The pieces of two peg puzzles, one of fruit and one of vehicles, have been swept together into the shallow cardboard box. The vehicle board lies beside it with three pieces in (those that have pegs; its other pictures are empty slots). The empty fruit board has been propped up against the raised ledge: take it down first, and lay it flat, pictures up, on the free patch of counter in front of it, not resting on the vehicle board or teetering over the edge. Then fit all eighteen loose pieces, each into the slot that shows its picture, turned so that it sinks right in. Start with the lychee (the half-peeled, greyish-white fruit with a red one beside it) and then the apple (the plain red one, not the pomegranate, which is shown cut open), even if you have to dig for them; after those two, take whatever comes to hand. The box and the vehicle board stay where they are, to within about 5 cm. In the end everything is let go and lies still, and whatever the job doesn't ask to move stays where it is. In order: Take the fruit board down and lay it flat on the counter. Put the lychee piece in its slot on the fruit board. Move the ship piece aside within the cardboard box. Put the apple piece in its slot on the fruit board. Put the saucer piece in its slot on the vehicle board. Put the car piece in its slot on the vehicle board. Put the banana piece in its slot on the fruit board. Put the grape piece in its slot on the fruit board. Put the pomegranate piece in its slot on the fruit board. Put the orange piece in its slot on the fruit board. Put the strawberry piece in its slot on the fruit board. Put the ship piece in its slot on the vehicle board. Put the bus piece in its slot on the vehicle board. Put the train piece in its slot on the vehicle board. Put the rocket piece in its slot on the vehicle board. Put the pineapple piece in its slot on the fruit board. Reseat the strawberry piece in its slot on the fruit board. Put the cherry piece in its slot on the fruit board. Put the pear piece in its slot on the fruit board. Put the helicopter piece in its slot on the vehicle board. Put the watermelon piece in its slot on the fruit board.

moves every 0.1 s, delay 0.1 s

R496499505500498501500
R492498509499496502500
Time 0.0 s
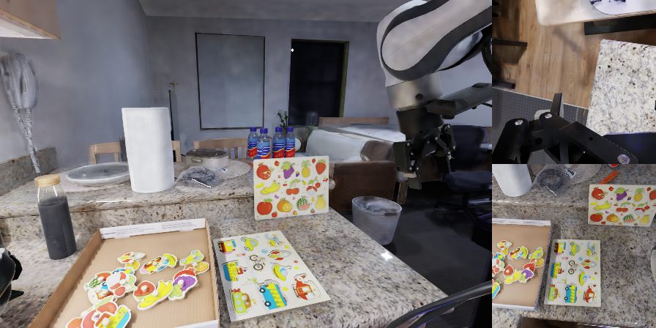C514 R600543371529595492411524462089e606456261

R480495523498489504500
R470492536497484506500
R460489549495479508500
R455488556494477509500
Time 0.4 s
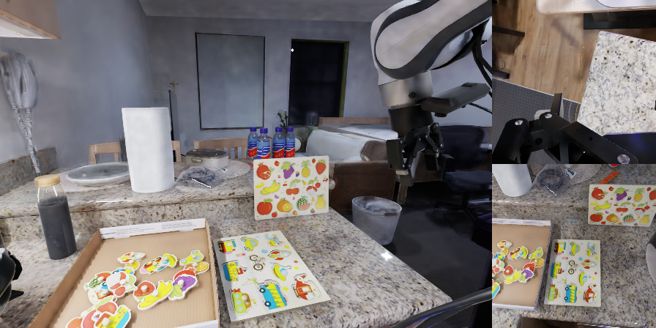C514 R595542376527596495415522453089e606454265

R453488561494476509500
R452488563494475509500
R452488563494474509500
R452487563495474509500
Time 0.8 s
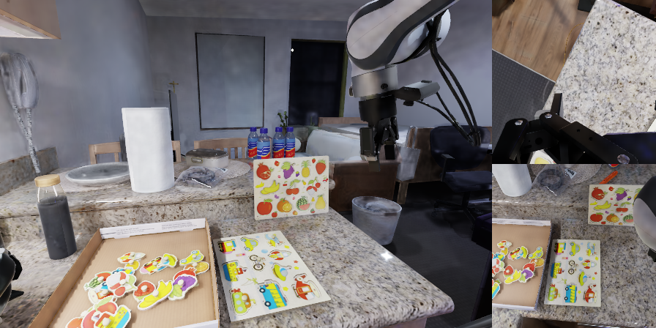C514 R582539390520598497428513432089e604450280

R452487564496474509500
R452487564497474509500
R452487564498474509500
R452487564498474508500
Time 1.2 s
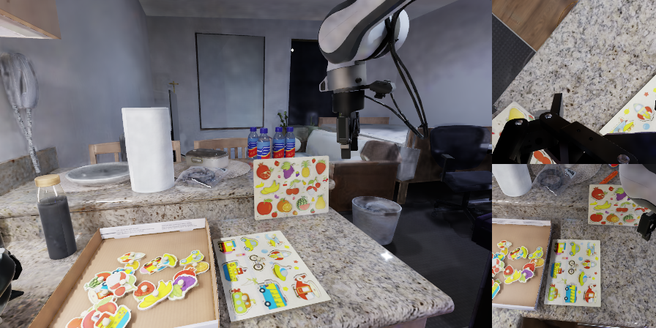C514 R569535406512599498447505415089e598448295

R453487563499474508500
R454487562499475508500
R459488556500478507500
R465489549500481505500
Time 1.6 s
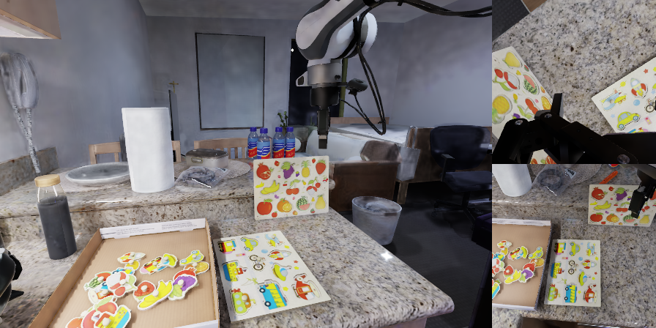C514 R555532422505600499470501405089e591449309

R474491537500485504500
R481492527499489503500
R488493517499493502500
R493494510499496501500
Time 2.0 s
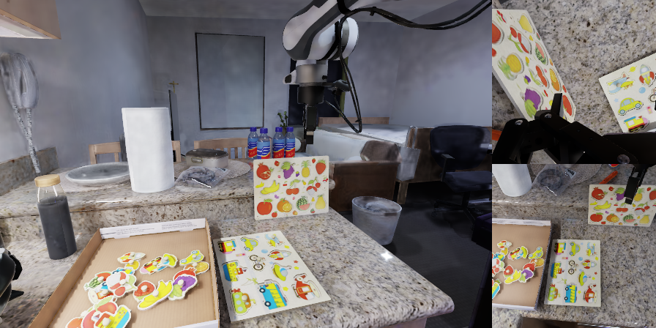C514 R548531432501600501484501401089e587452318

R496494505
R497494502
R497494501
R497495501
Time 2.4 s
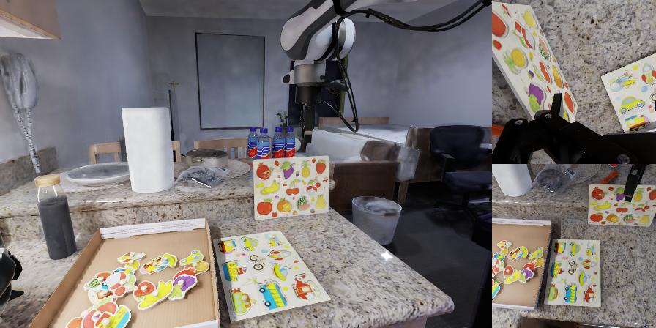C514 R548531434501600501485501401089e586452319

R498496502
R499498502
hold
hold
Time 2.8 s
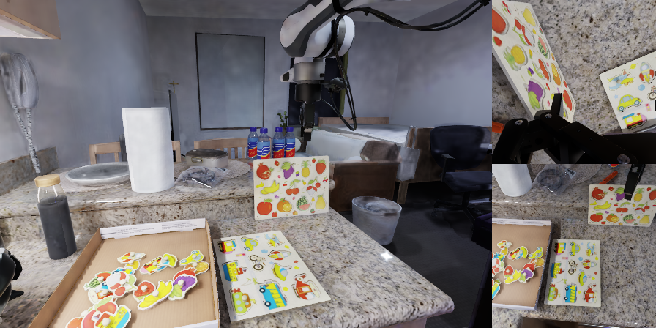C514 R547530434501600500486500401089e585453320

hold
hold
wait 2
R499502505499498500500
R499504510499496500500
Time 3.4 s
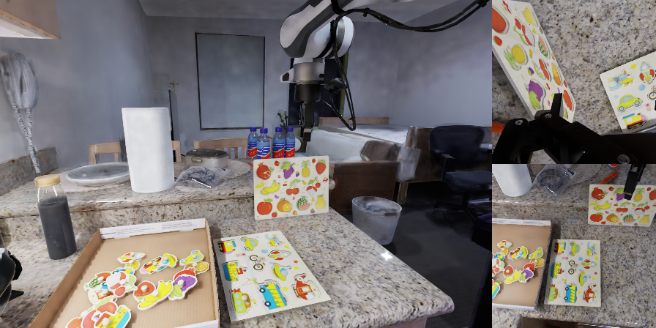C514 R547530434501600500487500401089e585453321

R497510525497492500485
R496515537496489500485
R495520549495486500477
R494523556495485500487
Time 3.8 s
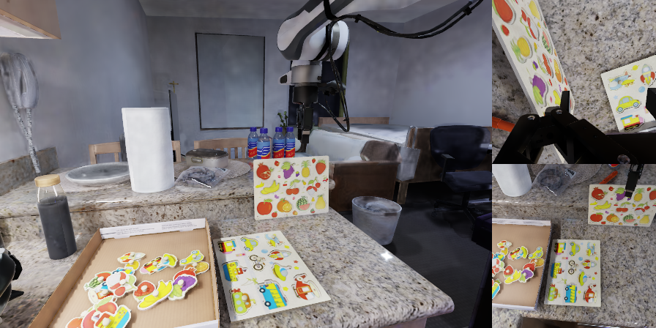C514 R546532439500600498495498400074e582456326

R494525558494484500479
R493527558494484500488
R493529553495486501483
R493532547496488501492
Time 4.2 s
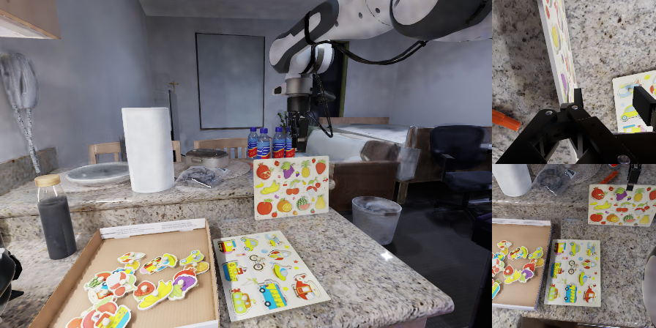C514 R545539453502600492511491401052e577466342

R496533534498492501493
R497533522499495502500
R499528512
R499522507
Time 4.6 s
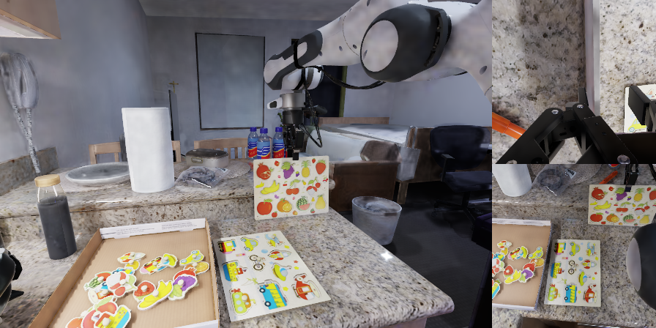C514 R544550461503599488520487403045e574477353

R500514507502500502500
R500510505502501502500
R500506504502501502500
R501504504502501502500
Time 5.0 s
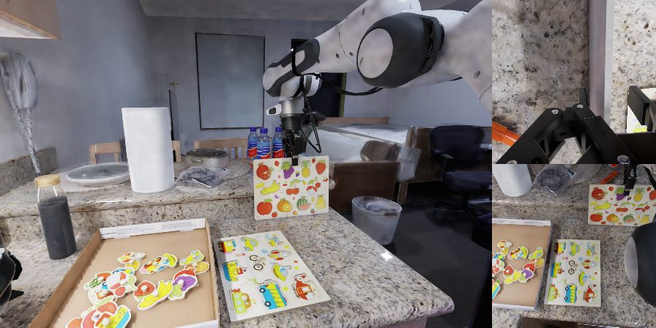C514 R543555461503599487521486403045e573479354

R501503504502501502500
R501503504503501502500
R501503504503501502460
R501503504502501502460
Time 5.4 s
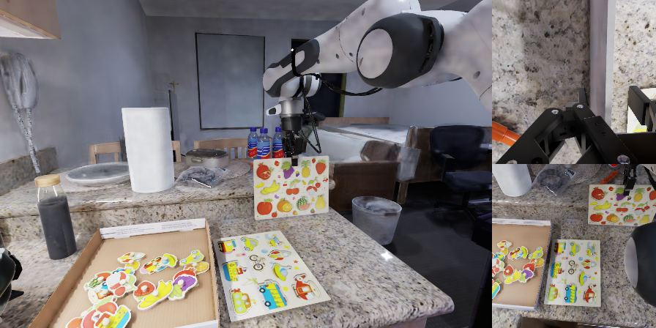C514 R543555462503599487521487403043e573479355

R502502501501501502460
R502500500501501501468
R502499499501501500479
R501498497500500500489
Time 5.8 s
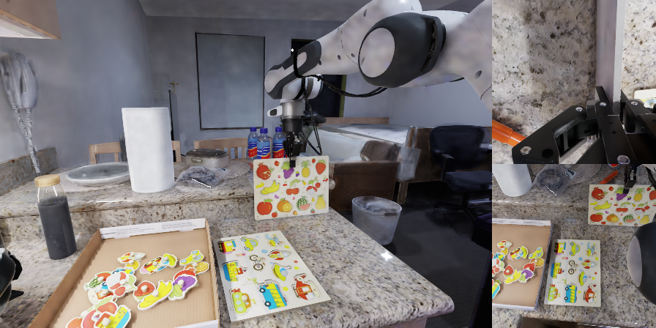C514 R543556463501599489521489403009e574479355

R500498497500500500491
R501498498500500500491
R501498499500500499491
R501498500
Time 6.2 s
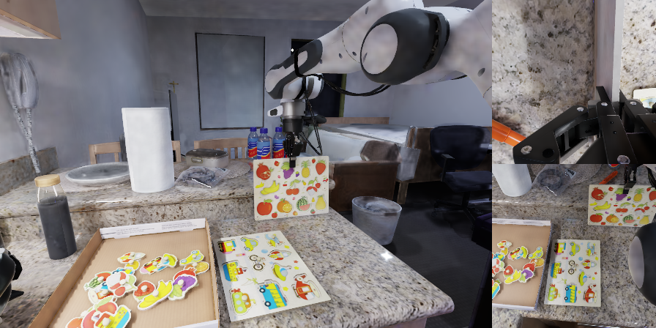C514 R543556462501599489521489403009e575478354

R501498501
hold
hold
R501494500
R501489499
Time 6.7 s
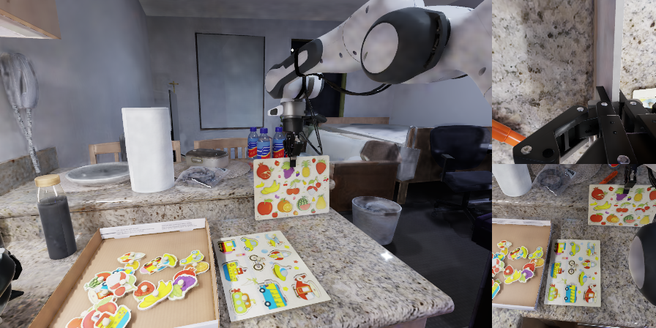C514 R543556462501599489521489403009e575478354

R502486491
R503484484
R504487479
R504491477
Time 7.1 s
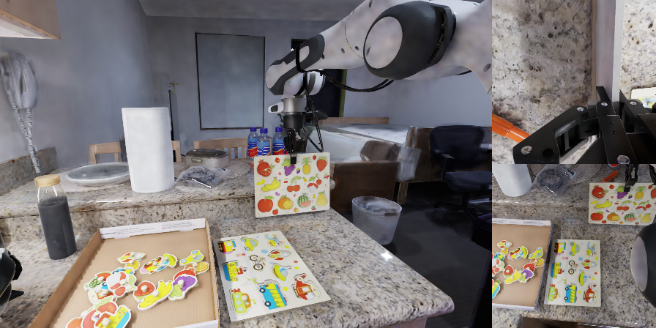C514 R544552461501599490521490403009e575476352

R503495482
R502499487
R501501493
R500502496
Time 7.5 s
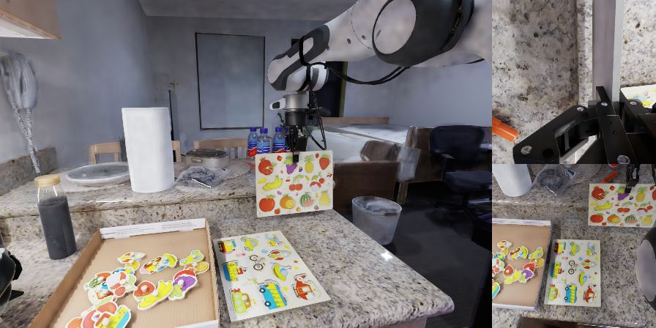C514 R545550457501599489522489403009e576472349

R500502498
hold
hold
hold
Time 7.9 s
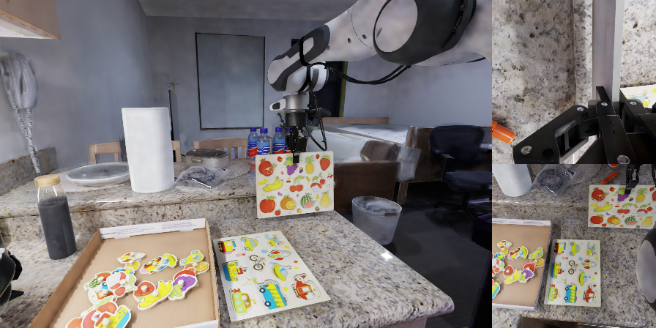C514 R545551456501599488521488403009e576472349

hold
hold
hold
hold
hold
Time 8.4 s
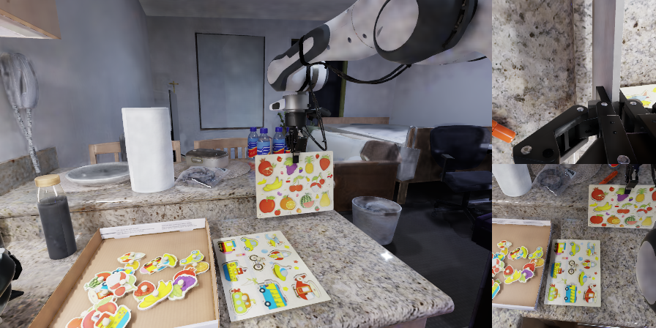C514 R545551456502599489521489403009e576471348

hold
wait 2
R500500497
R501499494
R505498485499501501491
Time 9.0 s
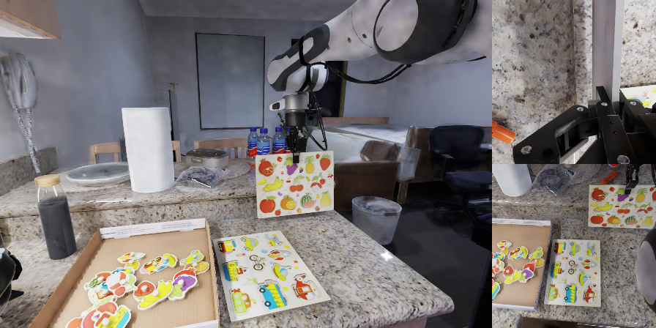C514 R545551456502599489521489403009e576471348

R508496477498503500491
R510495473498507500491
R510495471497511500491
R511495472496518501491
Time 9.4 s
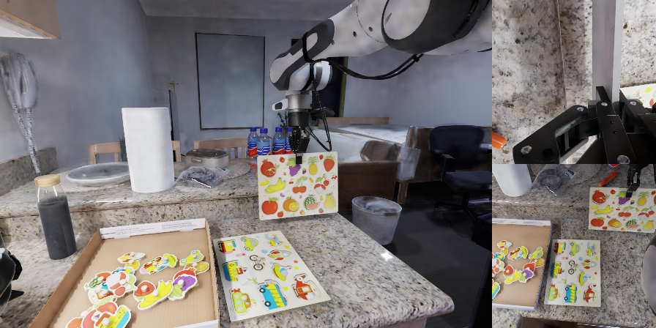C514 R547550451502599487517487402009e578468345

R511496473495524501491
R511497474494529502491
R510498474493532503491
R510499473492533504491
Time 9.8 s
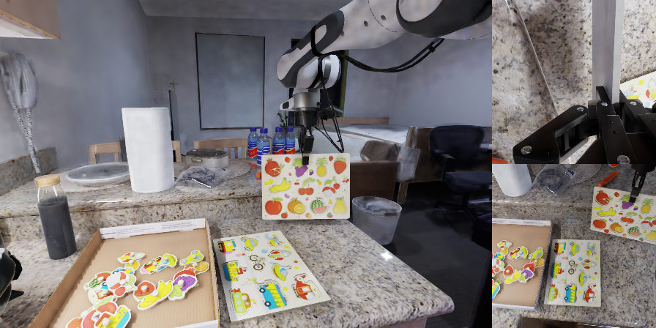C514 R551549445499599484493484402009e580464340

R509499472491533504491
R509500472490532505491
R510500471490532506491
R510501470490531507491
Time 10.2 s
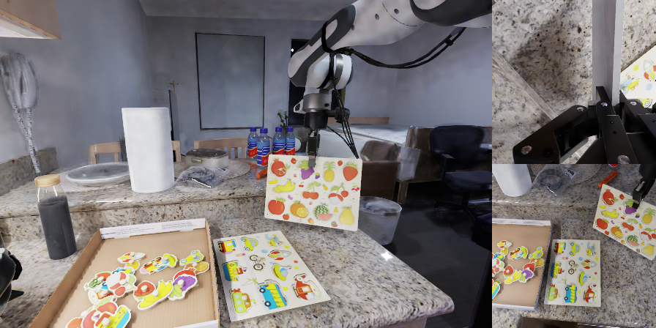C514 R555550439491597479462477411009e583461336

R510501469491531508491
R509503468492531509491
R508504469493530509491
R506505468494529509491
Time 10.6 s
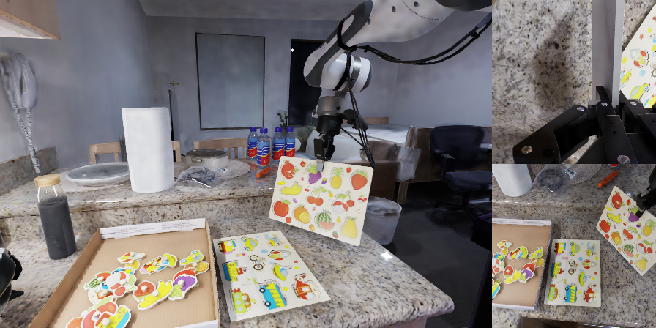C514 R560552431478594475438467429009e586458332

R505506467494529510491
R504506465495528510491
R504507464496528510491
R503507463496527510491
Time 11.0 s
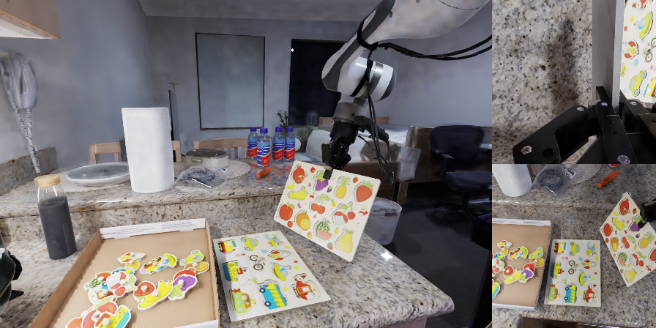C514 R563556422465591478423458451009e591454324

R502507462497526511491
R503507465497522511491
R504507468498518511491
R509509477498512513491
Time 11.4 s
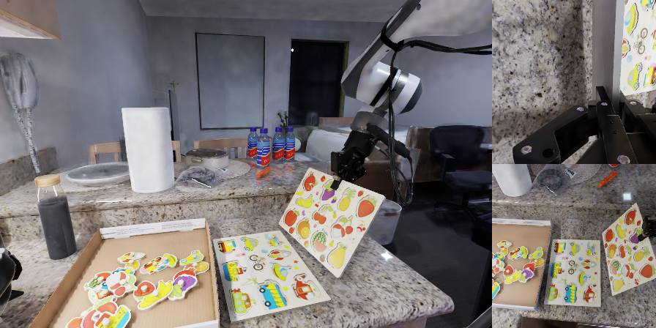C514 R565561412453587484418450472009e595450315

R512511485498508514491
R518515497497504518491
R521519505497502521491
R521522510496500523491
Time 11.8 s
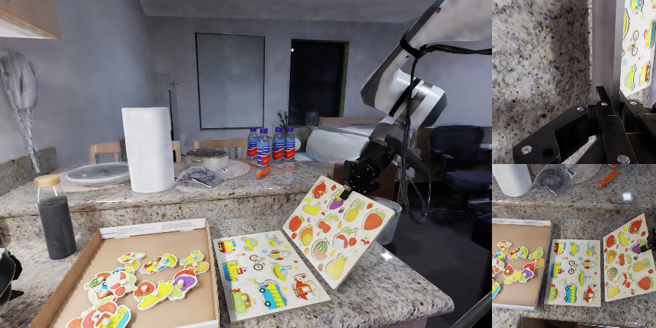C514 R570566405440579486423439482009e598450313

R520524514496499523491
R516521518496498520491
R512517520497497518491
R507512519498497513491
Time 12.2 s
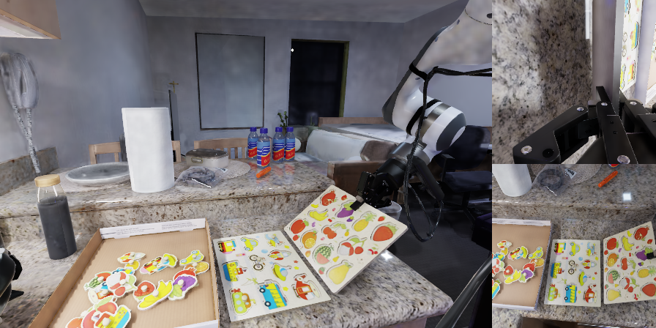C514 R577573404426565484436424486009e598454324

R504508518499498510491
R501503516500498507491
R500499515500499505491
R499498513500499504491
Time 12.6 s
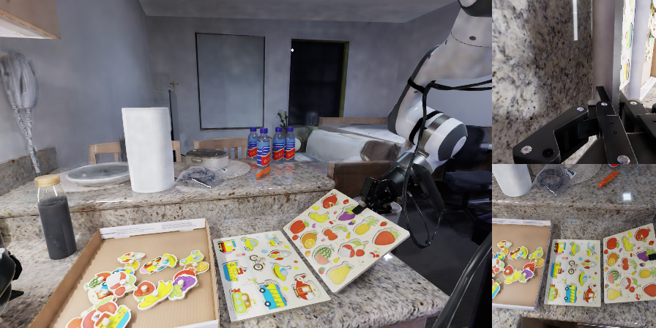C514 R579576406421559482442419487009e598457333

R499497512500499504491
R499497512500499504491
R499497512500499504491
R499497510501499503491
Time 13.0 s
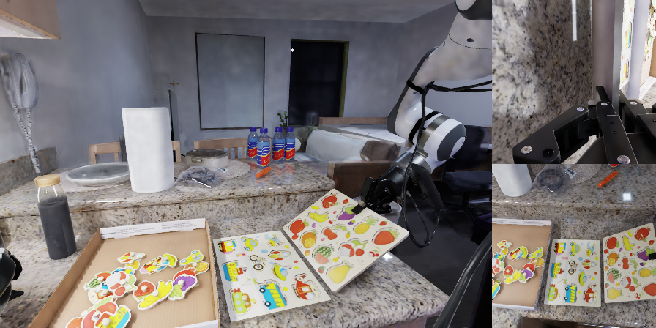C514 R579576407421559482443419487009e598458334

R499498507
R499498504
R498497501
R498497499
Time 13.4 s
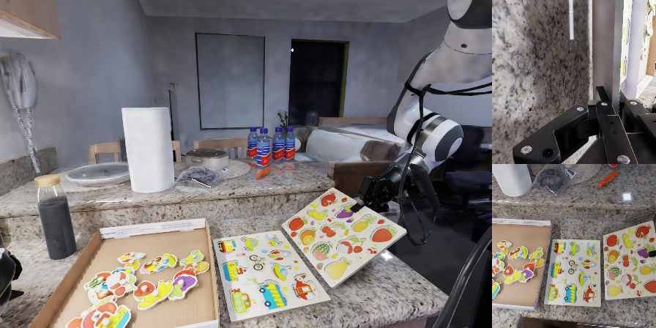C514 R579576409420557481445418486009e598460337

R499498499
R499498498
R500498498
R500498498
R500498498
R499498498
R499499498
R499499498
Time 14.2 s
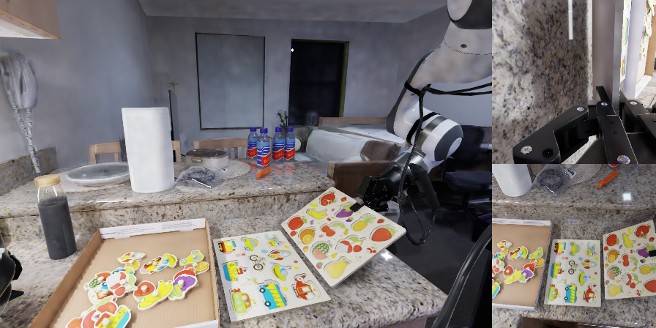C514 R578576409420557481445418485009e599460337

R500500498
R500500498
R500501498
hold
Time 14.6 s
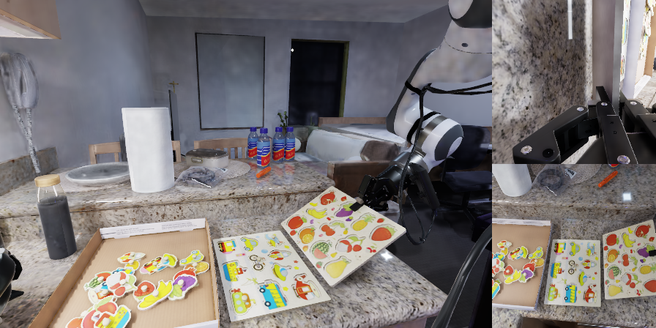C514 R578575409420557482445418485009e599459336

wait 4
R500500503498500499491
R500499505497499499491
R502497503497499499491
R505494502496500499491
R509497500496500498491
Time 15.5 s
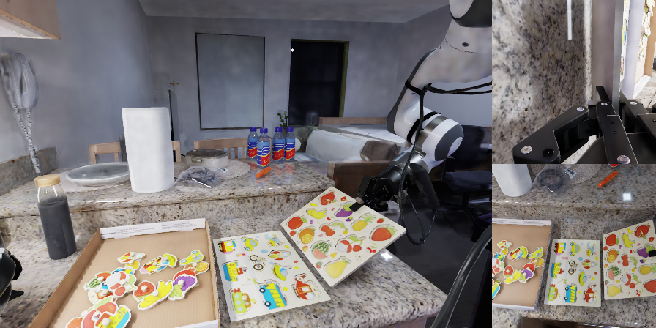C514 R578575409420556481445417486009e599459336

R513499499497501498491
R510499498498500496491
R506499498498500495491
R503499498498499495491
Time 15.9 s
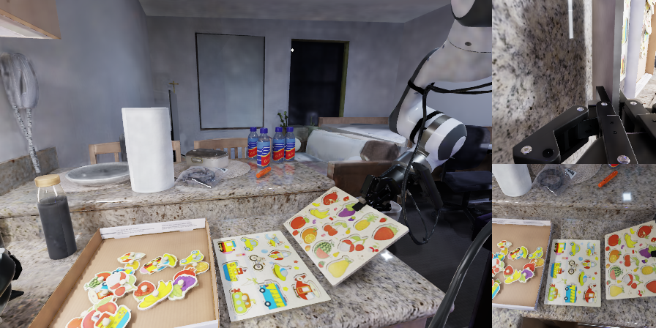C514 R580575409420557482444418487009e599459336

R501500498498499496491
R500501498498499497491
R500502498498500497491
R500503498498500497491
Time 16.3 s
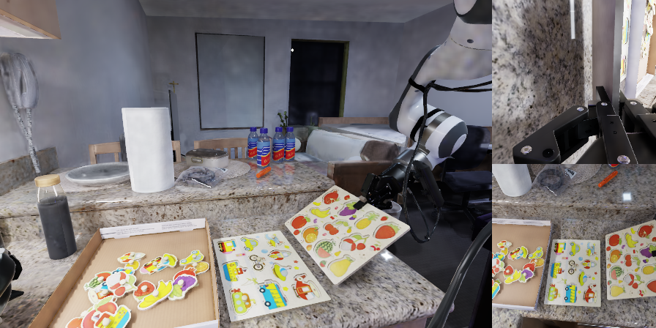C514 R581574409420558482444419487009e599459335

R500503498498500497491
R500502498498499497491
hold
hold
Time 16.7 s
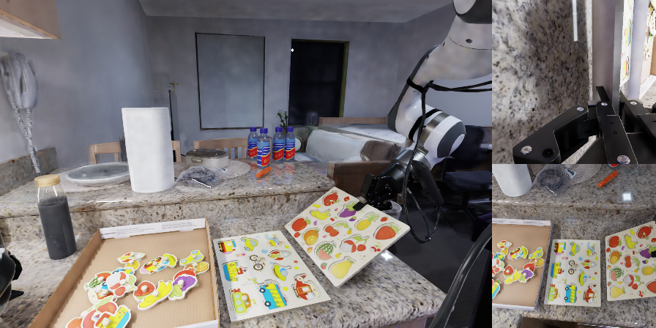C514 R580575408422559481442420488009e599458335

R502500501
R503500501
R502500501
hold
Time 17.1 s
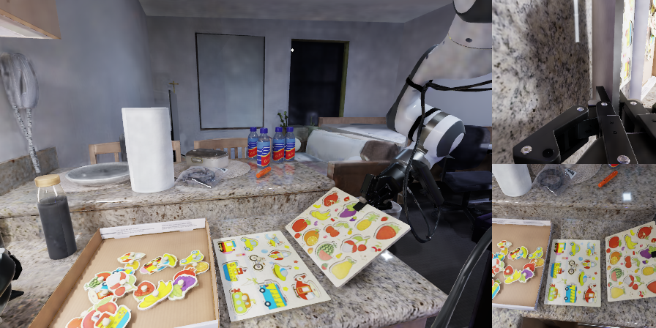C514 R580575408422560481441420488009e599458334

hold
hold
hold
R502505502500500500514
R504509503500500500512
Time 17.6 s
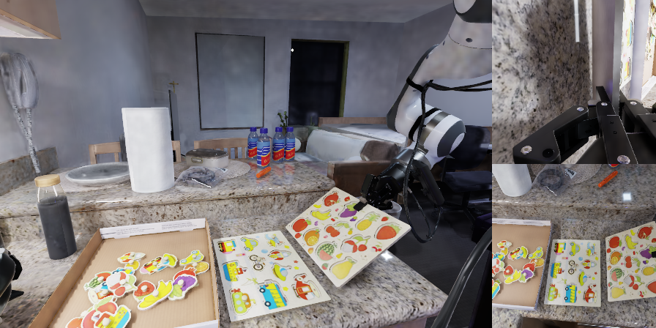C514 R581575408422560481441420488009e599458335

R508518504500500500522
R511527505500500500513
R513535506501500501517
R513539507501499501510
